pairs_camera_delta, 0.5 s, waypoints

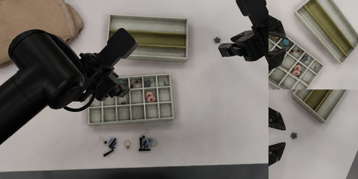R 259 -125 963, -23 -11 97, 84 -52 14, 30. L -40 -20 921, 28 1 96, 68 71 -20, 25. Camera 943, 0 -26 -97

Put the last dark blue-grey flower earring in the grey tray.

R: position x=-3 y=+0 z=+0 rotation rx=+0.1 ry=-0.2 rz=+0.0 grip=+1 | L: position x=+0 y=-5 z=-14 rotation rx=+0.2 ry=+0.0 rz=+0.0 grip=+1
